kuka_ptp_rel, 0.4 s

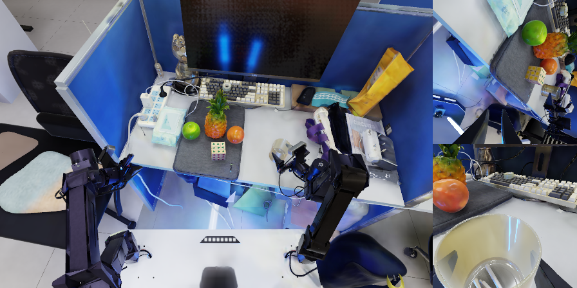R joints -13 115 26 80 -47 -8, 396 -267 60, 82 55 -15, 56 -83 0, 76. L joints 22 55 49 -55 41 -26, 246 281 174, 56 -47 -68, 39 -57 72, 15. Camera -116 19 902, 54 -1 -84, 0 -100 1

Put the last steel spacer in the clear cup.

R: PTP_REL {A1 -0.12, A2 0.45, A3 0.17, A4 0.61, A5 -0.46, A6 -0.01}
R: GRIP(87.8)
L: GRIP(13.7)
